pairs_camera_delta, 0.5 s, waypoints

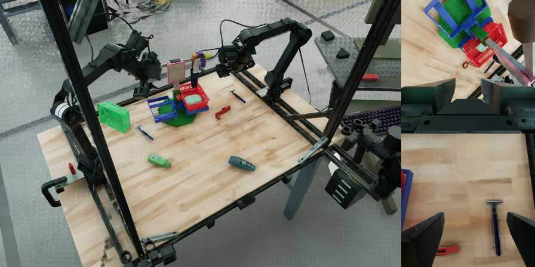R 138 -282 1432, -24 30 92, 87 -35 34, 59. L -175 -200 1212, 50 30 81, 16 -96 25, 36. Camera 1036, 0 -67 -74

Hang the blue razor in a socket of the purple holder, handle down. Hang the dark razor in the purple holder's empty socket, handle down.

R: position x=+31 y=-16 z=+85 rotation rx=-28.2 ry=+12.1 rz=-13.2 grip=+5 | L: position x=-56 y=+137 z=+79 rotation rx=-8.0 ry=-5.2 rz=+30.7 grip=-1
